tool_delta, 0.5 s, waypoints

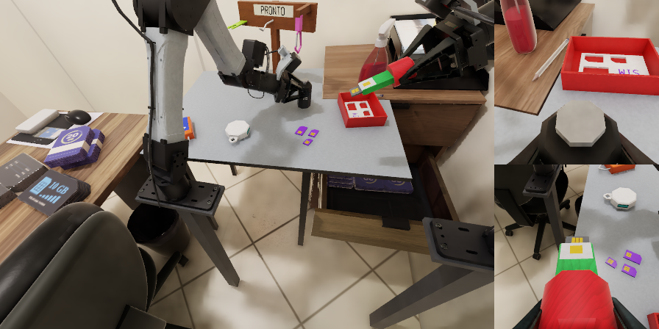R 253 219 393, -84 55 4, 6 2 100, 40. L 125 372 639, 94 34 2, 2 3 -100, 40. Camera 438, -10 73 68, 99 14 0

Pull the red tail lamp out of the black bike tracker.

R499500500500500501493 L484505505497499498460
